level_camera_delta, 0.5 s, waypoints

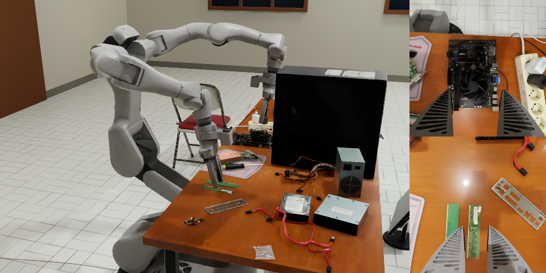R 52 768 1586, 21 97 -8, -32 -1 -95, 51. L 293 682 2141, -14 99 4, 29 0 96, 102. Camera 807, 0 34 94, 100 0 0

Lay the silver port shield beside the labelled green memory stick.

R522479420501446506501 L500500500500500500501
